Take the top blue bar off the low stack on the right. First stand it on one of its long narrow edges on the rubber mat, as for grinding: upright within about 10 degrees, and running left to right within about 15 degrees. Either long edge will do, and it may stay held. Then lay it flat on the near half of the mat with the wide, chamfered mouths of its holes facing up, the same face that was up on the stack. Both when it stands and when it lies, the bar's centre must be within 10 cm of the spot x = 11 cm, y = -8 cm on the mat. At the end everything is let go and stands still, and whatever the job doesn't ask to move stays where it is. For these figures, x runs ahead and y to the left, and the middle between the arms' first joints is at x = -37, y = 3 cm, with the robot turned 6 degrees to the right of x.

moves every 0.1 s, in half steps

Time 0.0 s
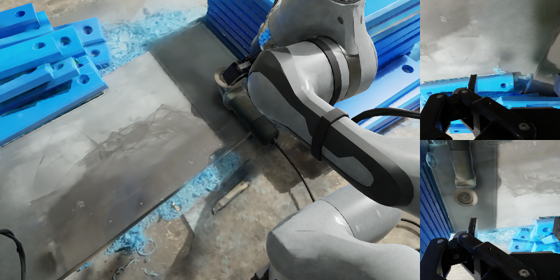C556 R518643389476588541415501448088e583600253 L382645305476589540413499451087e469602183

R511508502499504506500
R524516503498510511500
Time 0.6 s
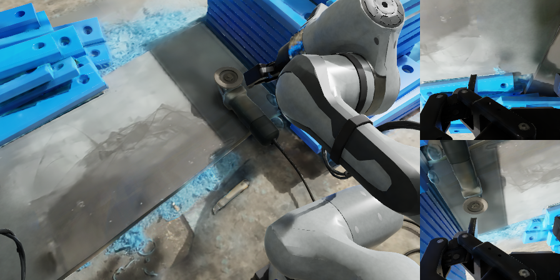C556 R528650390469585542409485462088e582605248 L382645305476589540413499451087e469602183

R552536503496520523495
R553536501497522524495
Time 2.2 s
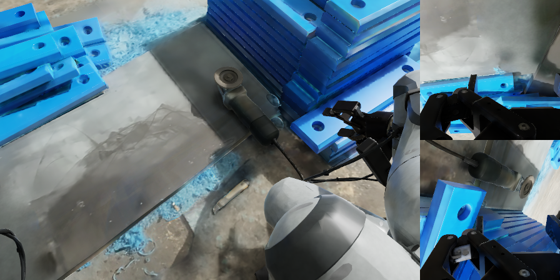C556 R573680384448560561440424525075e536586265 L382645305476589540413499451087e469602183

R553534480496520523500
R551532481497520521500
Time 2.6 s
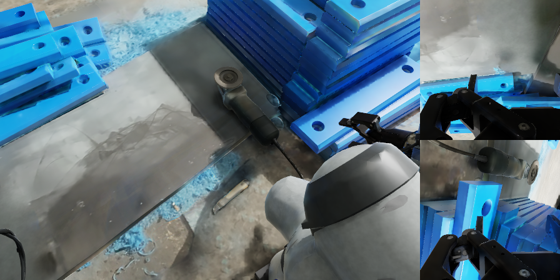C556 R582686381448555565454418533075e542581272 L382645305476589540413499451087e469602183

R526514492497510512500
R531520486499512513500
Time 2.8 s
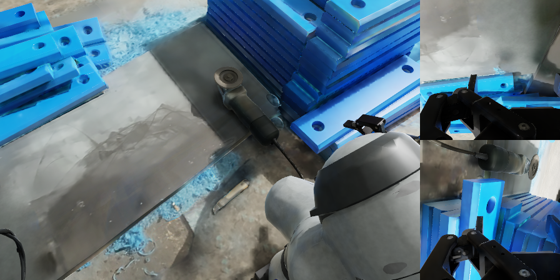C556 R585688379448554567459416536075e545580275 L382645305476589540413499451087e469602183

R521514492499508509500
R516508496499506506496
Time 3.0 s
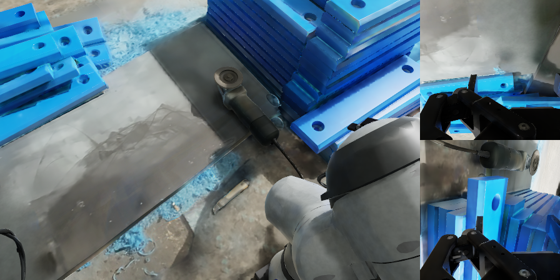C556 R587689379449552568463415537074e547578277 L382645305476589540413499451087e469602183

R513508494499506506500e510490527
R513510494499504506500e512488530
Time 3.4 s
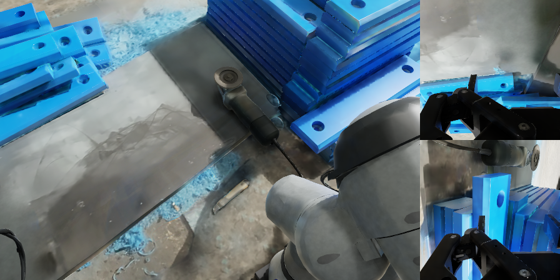C556 R589691378449551569468414540070e549577281 L382645305476589540413499451087e469602183

R512506495500504504500
R511506497500504504500
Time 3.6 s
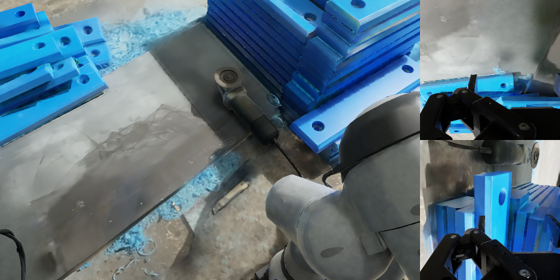C556 R591691377450551570470414541070e550576282 L382645305476589540413499451087e469602183

R505504499
hold
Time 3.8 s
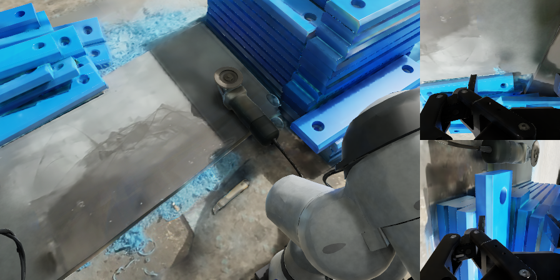C556 R591692377450550570471414541070e551576283 L382645305476589540413499451087e469602183

hold
hold
R495512504509500505500
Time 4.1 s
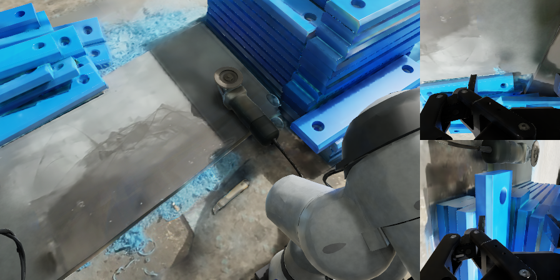C556 R591692377449549571471413540070e552576284 L382645305476589540413499451087e469602183

R491524507514500511500
R488546509523500516500
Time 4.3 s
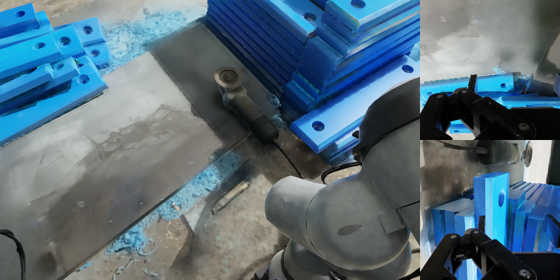C556 R589695378447542574476409534070e558575291 L382645305476589540413499451087e469602183

R486552512528500519500
R483558518530502520496
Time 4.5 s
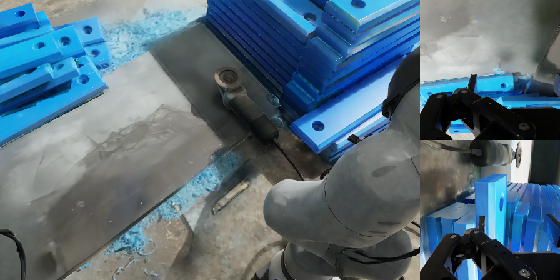C556 R587700379445529578483404524070e570575307 L382645305476589540413499451087e469602183

R480558523530502520500
R472550535527502518500
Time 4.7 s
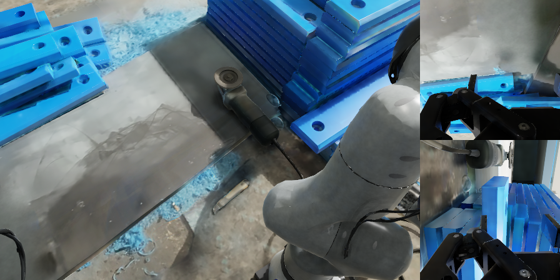C556 R585704380444520580489402517066e578579325 L382645305476589540413499451087e469602183

R471542537523502516500
R483522525514500508500
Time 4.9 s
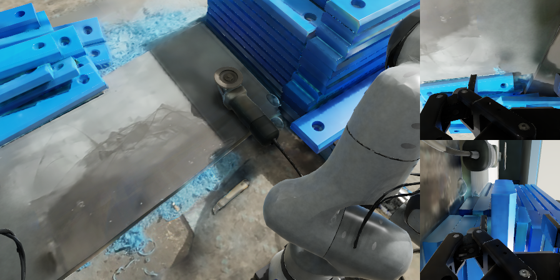C556 R581710385443509582495400507066e587590343 L382645305476589540413499451087e469602183

R489510523509500505500
R488504525507502504500
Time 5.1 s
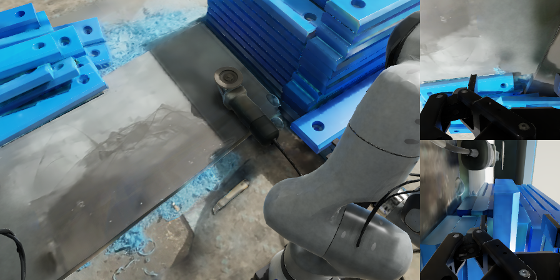C556 R580710387443506582497400504066e589592346 L382645305476589540413499451087e469602183

R477510528506502506500
R481514521504500505500
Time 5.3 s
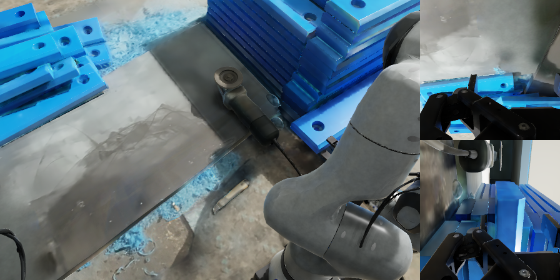C556 R577712390443503582498400503066e589594348 L382645305476589540413499451087e469602183

R494506510
R497502510
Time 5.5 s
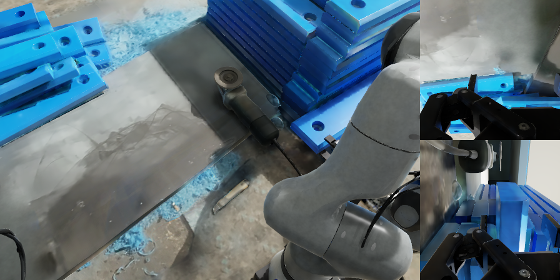C556 R577712391443502582499400502066e590596350 L382645305476589540413499451087e469602183

R494502510
R489502514502500501500
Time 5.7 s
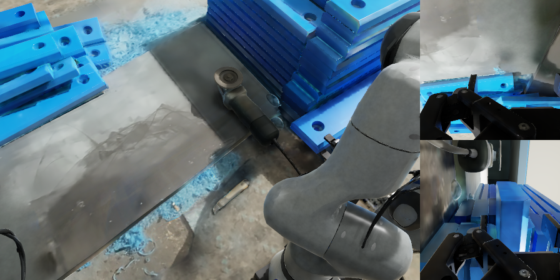C556 R576712392443502582499400501066e590596350 L382645305476589540413499451087e469602183

R488504512
R489504510502500501500
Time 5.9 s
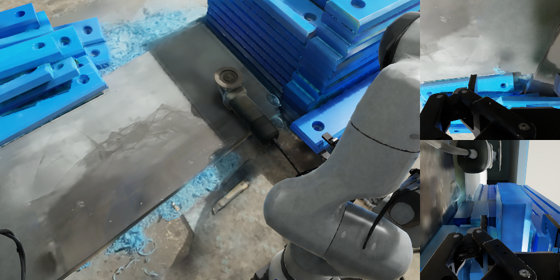C556 R575713393443501582499400501066e589596351 L382645305476589540413499451087e469602183

R491504511
R493502508
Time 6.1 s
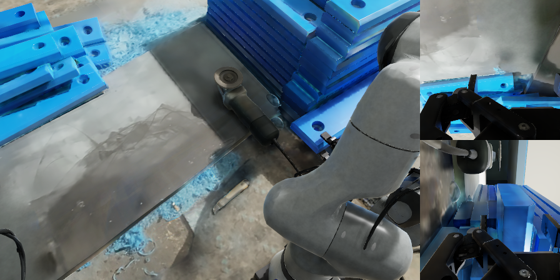C556 R575713394443501582500400500066e589596351 L382645305476589540413499451087e469602183

R497502505
hold
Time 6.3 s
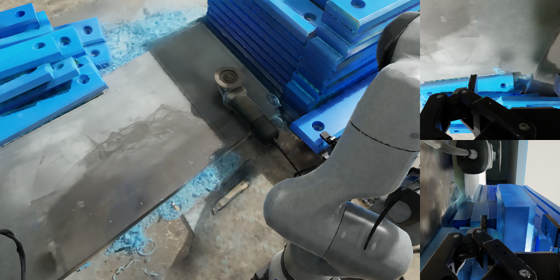C556 R574713394443501582500400500066e589597351 L382645305476589540413499451087e469602183

hold
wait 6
R500498500502500501460
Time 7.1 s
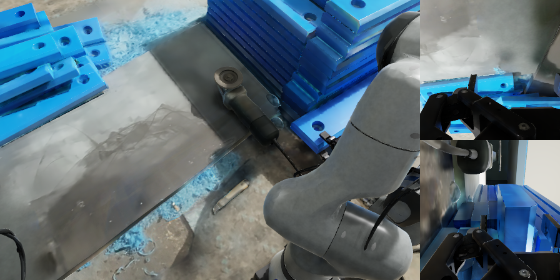C556 R574713394443501582500400500065e589597351 L382645305476589540413499451087e469602183

R502498501502500501460
R503498499502500501460
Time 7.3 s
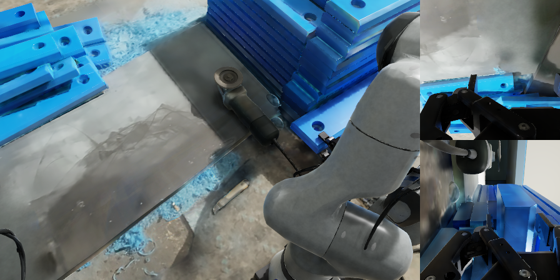C556 R574713394443500582500400500049e589597352 L382645305476589540413499451087e469602183

R503498499500500500460
R500498500500500500460
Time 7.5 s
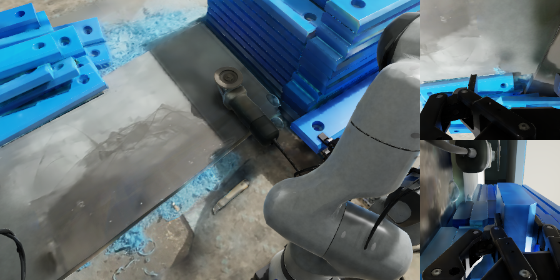C556 R575713394443500582500400500035e589597352 L382645305476589540413499451087e469602183

R500498500500500500465
R500500500500500500466
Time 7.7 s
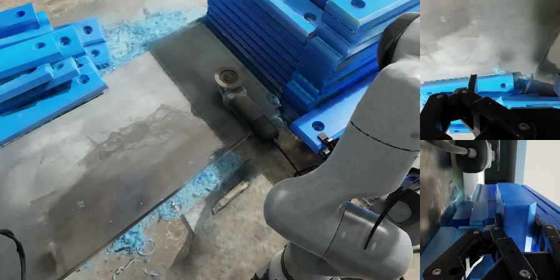C556 R575713394443500582500400500035e589597352 L382645305476589540413499451087e469602183

R500500500500500500466
R504494493
R510490487500496500490
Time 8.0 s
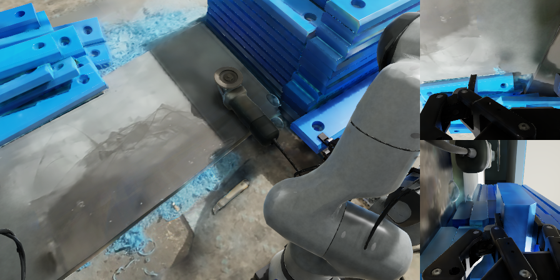C556 R575713394443500582500400500035e590597351 L382645305476589540413499451087e469602183

R520488474500492500490
R525488469502490501490
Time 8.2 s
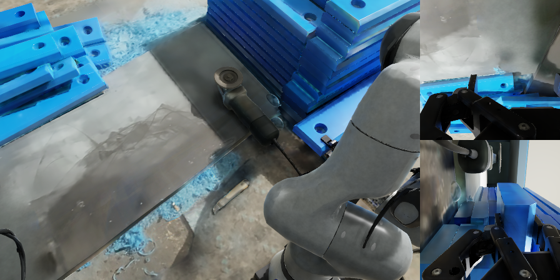C556 R577712391440502580499400501035e590597350 L382645305476589540413499451087e469602183

R530488464502490501490
R533490464502488504490
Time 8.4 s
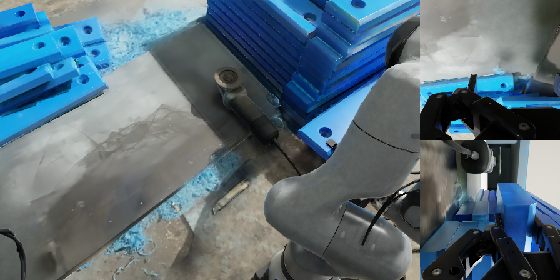C556 R581712388437502578499400501035e592597349 L382645305476589540413499451087e469602183

R534490462502486504490
R536490463502486504490
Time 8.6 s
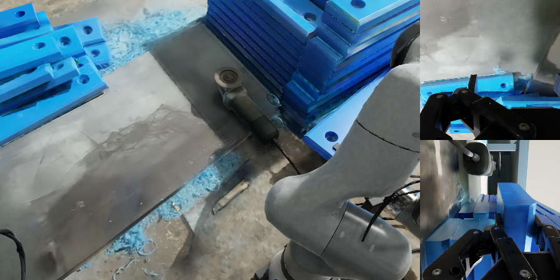C556 R584712384434502575499400501035e595599349 L382645305476589540413499451087e469602183

R535490465502488504490
R535488465502488504490
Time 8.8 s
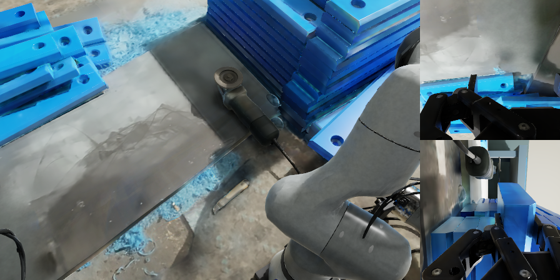C556 R588712381431502572499400501035e597601349 L382645305476589540413499451087e469602183

R530490469502490504490
R525492473502490504490
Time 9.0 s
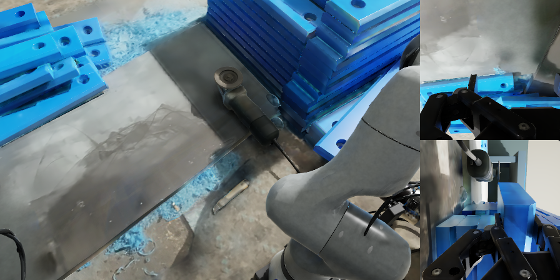C556 R591713378428502570499400501035e599602349 L382645305476589540413499451087e469602183

R516496481502494504490
R511498486502494504490
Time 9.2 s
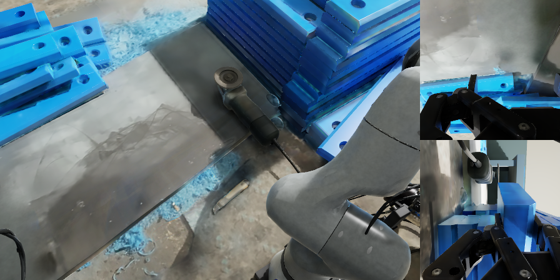C556 R593713377427501568499400501035e601604349 L382645305476589540413499451087e469602183

R505498491503498502531
R503498495502498501531
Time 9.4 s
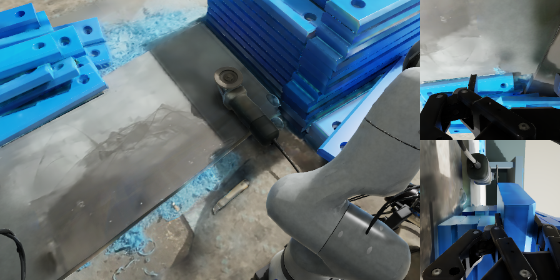C556 R593713376426500567500400500039e601604349 L382645305476589540413499451087e469602183

R502498497500500500531
R501498498500500500523
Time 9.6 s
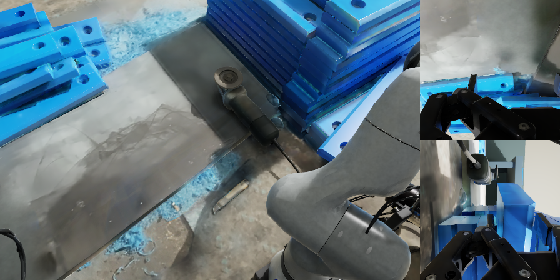C556 R593713376426500567500400500056e602604349 L382645305476589540413499451087e469602183

R500498500500500500514
R500498500500500500505
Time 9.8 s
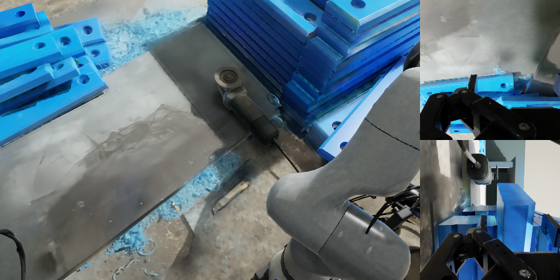C556 R593713376426500567500400500066e602604349 L382645305476589540413499451087e469602183

R510498511
R518500520
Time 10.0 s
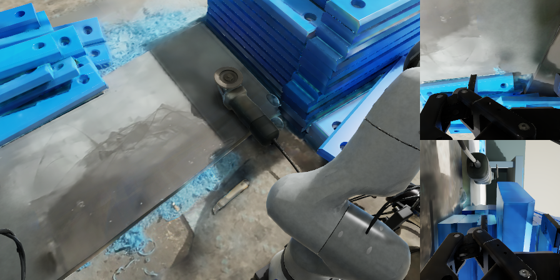C556 R594712377426501568500400500065e601604349 L382645305476589540413499451087e469602183

R534500536
R539502544
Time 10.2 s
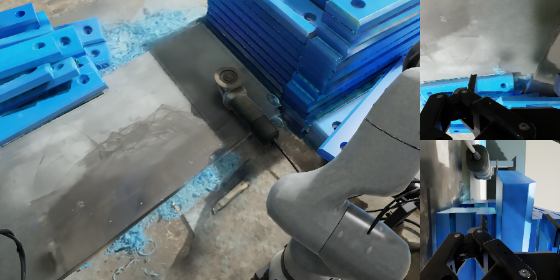C556 R598712381426501567499400500065e602605349 L382645305476589540413499451087e469602183

R544502547
R544502547
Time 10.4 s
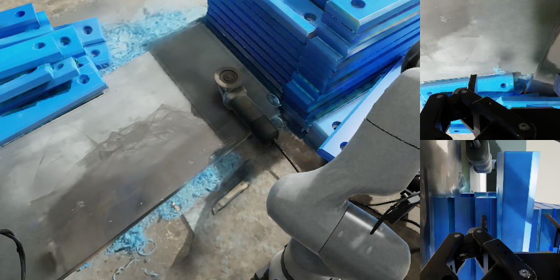C556 R602712386426501567499400501065e602606350 L382645305476589540413499451087e469602183

R547502546
R547502546
